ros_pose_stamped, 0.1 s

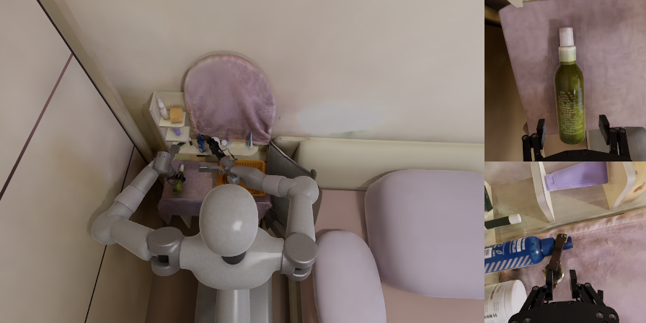R 597 165 223, 78 63 0, 11 -14 98, 21. L 429 341 86, 13 0 -99, -4 -100 0, 69. Camera -139 -28 1381, 47 1 -88, 5 -100 1
right_pose: {position: {x: 0.5972, y: 0.1648, z: 0.2235}, orientation: {x: 0.362, y: 0.608, z: 0.662, w: 0.246}}
right_gripper: {position: 0.0213}
left_pose: {position: {x: 0.4289, y: 0.3406, z: 0.0862}, orientation: {x: 0.998, y: -0.022, z: 0.063, w: 0.001}}
left_gripper: {position: 0.0691}

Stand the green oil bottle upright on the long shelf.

right_pose: {position: {x: 0.5688, y: 0.1403, z: 0.2263}, orientation: {x: 0.362, y: 0.609, z: 0.661, w: 0.247}}
right_gripper: {position: 0.0216}
left_pose: {position: {x: 0.4287, y: 0.3404, z: 0.0861}, orientation: {x: 0.998, y: -0.022, z: 0.063, w: 0.001}}
